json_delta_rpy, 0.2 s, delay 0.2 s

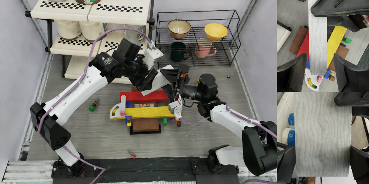R 312 -82 243, 30 95 -5, 0 5 100, 95. L 283 -14 274, 30 -66 -69, -89 -46 5, 53. Camera -193 21 953, 53 0 -85, -2 -100 -1

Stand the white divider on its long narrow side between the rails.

{"right": {"grip": 0.53}, "left": {"position": {"x": 0.2, "y": -0.2, "z": 0.6}, "rotation": {"roll": -0.2, "pitch": -0.2, "yaw": 0.0}}}
